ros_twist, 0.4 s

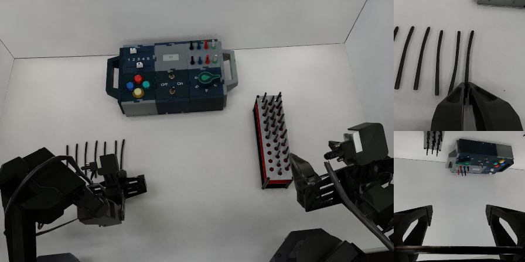R 168 -247 385, 79 22 -57, -23 97 6, 71. L 298 165 21, 73 6 -68, 7 -100 0, 3. Camera -31 -39 931, 43 -2 -90, -9 -100 -2

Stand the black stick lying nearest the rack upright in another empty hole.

right_twist: {linear: {x: 0.000, y: 0.000, z: 0.000}, angular: {x: 0.00, y: 0.00, z: 0.00}}
right_gripper: {position: 0.071}
left_twist: {linear: {x: -0.001, y: -0.001, z: 0.002}, angular: {x: 0.00, y: 0.00, z: 0.00}}
left_gripper: {position: 0.000}
